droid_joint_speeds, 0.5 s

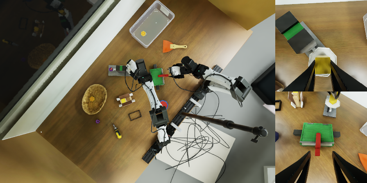R joints 3 63 25 -11 -28 -35, 270 -151 104, 53 50 -68, 73 -68 7, 49. L joints -33 129 103 -35 -17 -26, 489 -3 96, 55 -1 -83, -3 -100 -1, 29. Camera 314 157 1424, 4 -5 -100, -77 -64 0

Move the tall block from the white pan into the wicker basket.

[0.00, 0.00, 0.00, 0.00, 0.00, 0.00, 0.47, 0.00, -0.18, 0.05, -0.03, -0.02, -0.01, 1.00]
